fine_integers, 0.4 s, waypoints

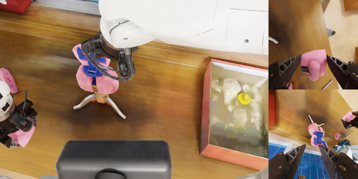R 386 40 362, 37 19 -91, -30 95 8, 44. L 257 330 103, -11 -3 -99, -89 46 8, 69. Camera 0 -25 854, 49 2 -87, 2 -100 -1
38589,4010,36206,-3946,26992,1991,4408,25743,32994,10316,15806,-25879,-461,6942

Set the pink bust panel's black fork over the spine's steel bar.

36375,1443,37122,-8984,24681,3965,4512,27478,27025,14223,18553,-20551,200,2844
